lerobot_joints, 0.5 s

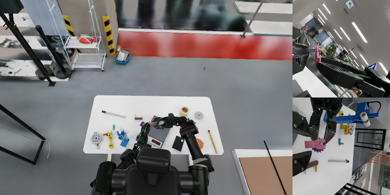R joints -23 -25 19 -93 -2 14 72, 476 -30 154, 10 89 -44, 99 -7 10, 33. L joints 3 19 -38 -97 -31 -2 29, 479 15 145, 94 -32 14, -16 -75 -64, 11. Camera -109 45 1399, 56 -1 -83, 2 -100 2
{"right_j1.pos": -22.7, "right_j2.pos": -24.5, "right_j3.pos": 19.4, "right_j4.pos": -92.6, "right_j5.pos": -1.9, "right_j6.pos": 13.9, "right_j7.pos": 71.8, "right_grip.pos": 34, "left_j1.pos": 3.0, "left_j2.pos": 18.7, "left_j3.pos": -38.3, "left_j4.pos": -96.6, "left_j5.pos": -31.1, "left_j6.pos": -1.9, "left_j7.pos": 28.6, "left_grip.pos": 11}

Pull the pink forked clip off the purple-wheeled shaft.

{"right_j1.pos": -22.7, "right_j2.pos": -24.2, "right_j3.pos": 19.4, "right_j4.pos": -92.0, "right_j5.pos": -2.1, "right_j6.pos": 13.2, "right_j7.pos": 71.8, "right_grip.pos": 0, "left_j1.pos": 3.0, "left_j2.pos": 18.7, "left_j3.pos": -38.3, "left_j4.pos": -96.6, "left_j5.pos": -31.1, "left_j6.pos": -1.9, "left_j7.pos": 28.6, "left_grip.pos": 0}
